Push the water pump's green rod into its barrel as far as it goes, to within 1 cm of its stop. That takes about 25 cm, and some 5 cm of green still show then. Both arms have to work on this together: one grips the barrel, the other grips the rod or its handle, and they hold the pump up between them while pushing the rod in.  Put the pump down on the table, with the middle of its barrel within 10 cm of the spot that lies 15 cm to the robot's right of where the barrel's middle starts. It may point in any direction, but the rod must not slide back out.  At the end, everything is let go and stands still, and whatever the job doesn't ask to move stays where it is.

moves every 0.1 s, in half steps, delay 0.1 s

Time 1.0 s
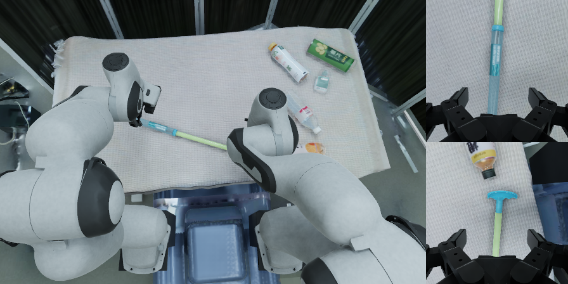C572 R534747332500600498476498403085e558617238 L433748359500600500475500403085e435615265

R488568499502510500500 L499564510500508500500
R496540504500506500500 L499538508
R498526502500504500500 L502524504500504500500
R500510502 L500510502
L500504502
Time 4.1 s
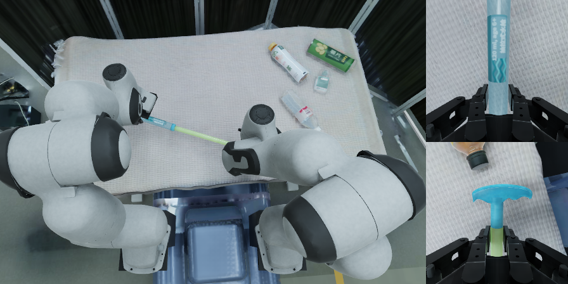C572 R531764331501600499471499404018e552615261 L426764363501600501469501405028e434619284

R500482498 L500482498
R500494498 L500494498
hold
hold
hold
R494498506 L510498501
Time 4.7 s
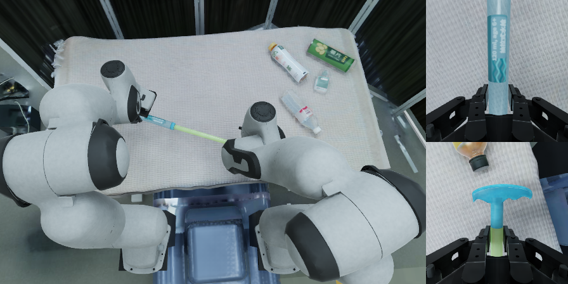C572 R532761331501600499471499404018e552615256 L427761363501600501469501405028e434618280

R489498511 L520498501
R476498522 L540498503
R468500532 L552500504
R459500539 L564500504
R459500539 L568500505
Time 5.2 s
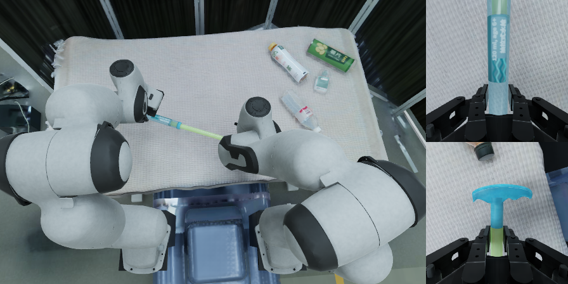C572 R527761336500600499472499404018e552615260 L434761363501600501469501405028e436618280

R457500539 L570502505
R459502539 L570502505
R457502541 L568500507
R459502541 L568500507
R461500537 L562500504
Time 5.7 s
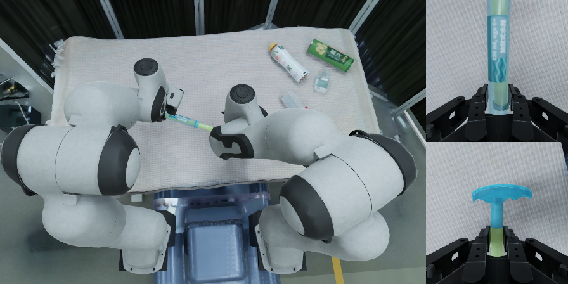C572 R516760345500600499472499404018e551616272 L452761365501600501469501405028e439618282

R466500534 L558500504
R472500526 L544500503
R479502521 L536500502
R487502513 L520500499
R491502509 L514500499
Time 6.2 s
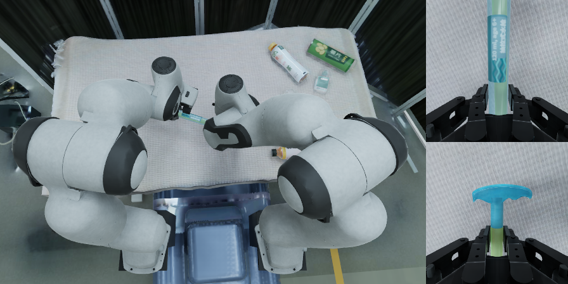C572 R510760352500600499472499404018e551618279 L463761366501600501469501405028e442619284

R489502507 L512498497
R486502505 L516500495
R490502503 L514500495
R492500505 L510500497
R492500505 L510500497
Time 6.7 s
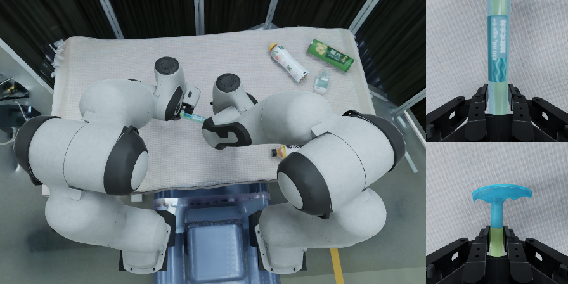C572 R509761353501600498472498404018e551619282 L464761366500600501469501405028e442620285

R492500505 L510500497
R492500505 L510500497
R492500505 L510500497
R492500505 L510500497
R492500505 L510500497
R492518505 L510518497
R494536506 L508538497
R494558506 L508560499
R496566506 L506566500
R495554508 L504556502
R495544508 L504546502
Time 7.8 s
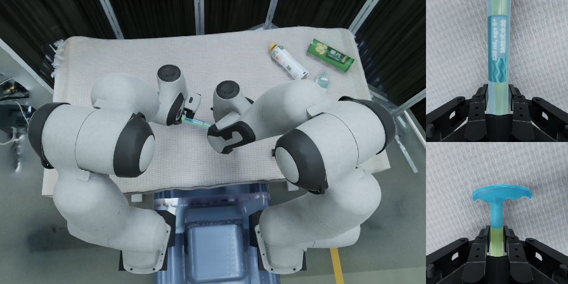C572 R509772352501600498471498404018e551622292 L465772365500600500469500405028e444623293

R496526506 L504530502
R496518504 L502522500
R496508504 L502510500
R496500506 L502504500
R496500506
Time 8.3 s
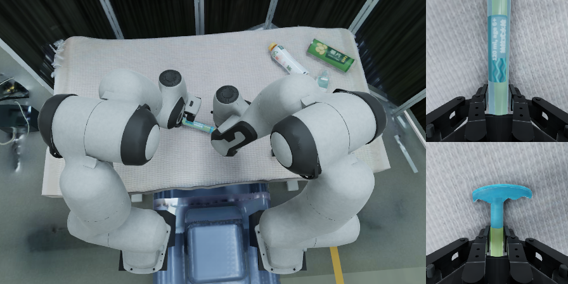C572 R509778352501600498471498404018e551626298 L465778366501600500469501405028e445626298

R496500504 L502504500
R496500504 L504504498
R496500504 L504504500
R496500504 L504502500
R496500504 L504502500
R496498504500500502540 L504500498500500498540
R496496504500500502540 L504498498500500498540
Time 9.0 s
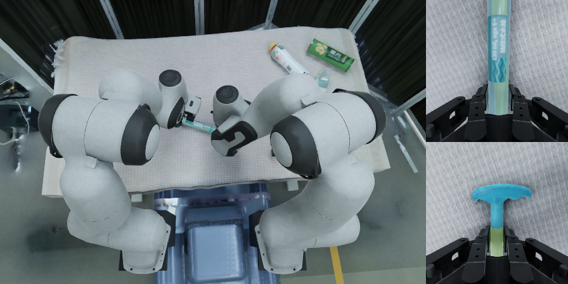C572 R509778353501600498471499404018e551625298 L465778366501600500469501405028e445626298

R496482504500500502540 L502484498500500498540
R502472494498500498540 L496470502500500500540
R504438494500500498540 L494436500500500500540
R505414492500500498540 L498412498498500500531
R505408490498500500533 L498404496498500500522
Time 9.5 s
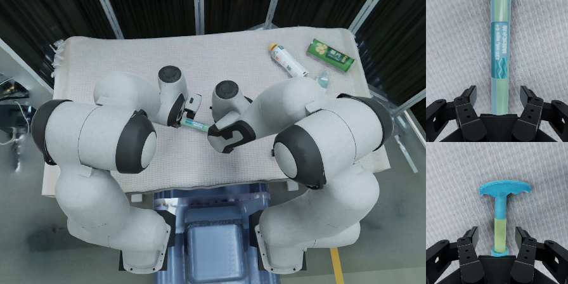C572 R508769354500600500471500404057e551622291 L465770366501600501469501405067e444623293

R505416488496500500524 L494412496498500500514
R503450492496500500516 L496448498500500500506
R504472494498500500507 L498470498
R502496494 L498492500
R502500494 L496496500
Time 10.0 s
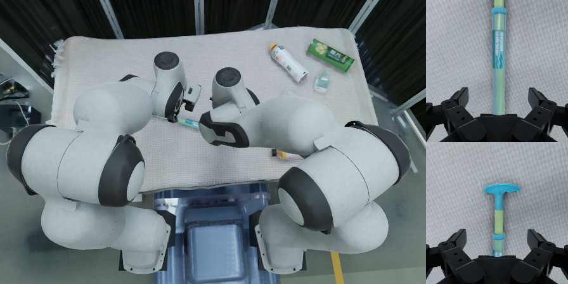C572 R508754354500600499471499404085e551617275 L465755366501600500469501405085e441618279

R504500494 L496496500
R504500494 L498496500
R504502494 L498496500
R504502494 L498496500
R502500496
hold
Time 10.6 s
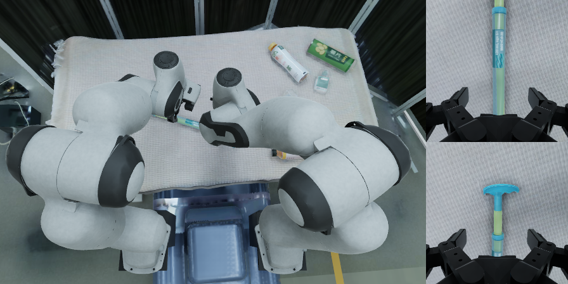C572 R508754353500600499471499404085e551617274 L465754366501600500469501405085e441618279

hold
hold
hold
hold
hold
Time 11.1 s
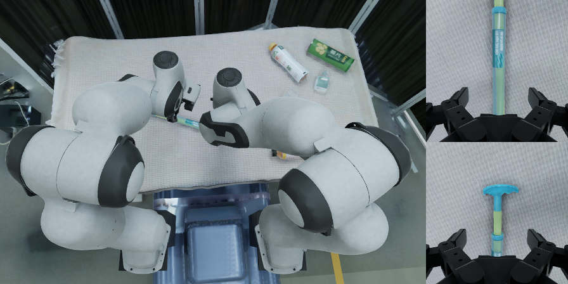C572 R508754353500600499471499404085e551617274 L465754366501600500469501405085e441618279

hold
hold
hold
hold
hold
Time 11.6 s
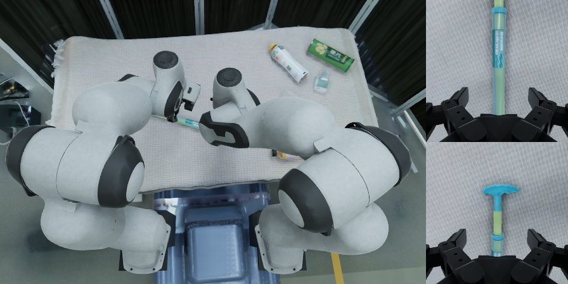C572 R508754353500600499471499404085e550617274 L465754366501600500469501405085e441617279

hold
hold
hold
hold
hold
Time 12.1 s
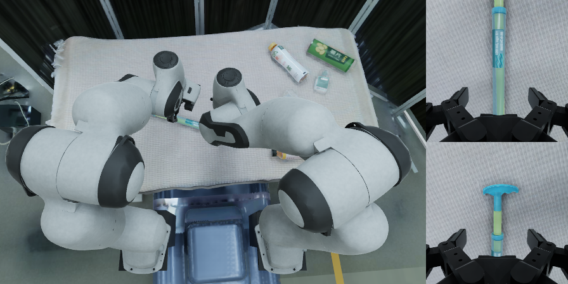C572 R508754353500600499471499404085e550617274 L465754366501600500469500405085e441617279

done
